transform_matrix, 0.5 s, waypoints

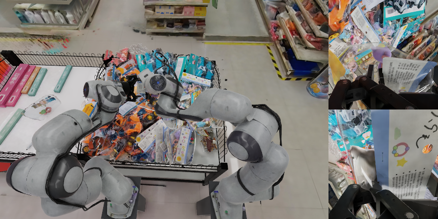R 533 185 473, 54 25 -81, -84 12 -53, 71. L 518 225 487, 52 -58 -62, 75 -4 66, 88. Camera -129 46 1343, 51 3 -86, 5 -100 -1
right matrix: 0.035 -0.842 0.538 0.533 -0.962 0.119 0.248 0.185 -0.272 -0.526 -0.806 0.473; gripper: 0.071
left matrix: 0.414 0.746 0.521 0.518 0.810 -0.042 -0.584 0.225 -0.414 0.664 -0.622 0.487; gripper: 0.088

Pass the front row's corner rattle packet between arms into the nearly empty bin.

right gripper: 0.032
left matrix: 0.420 0.739 0.527 0.535 0.811 -0.044 -0.584 0.219 -0.408 0.672 -0.618 0.476
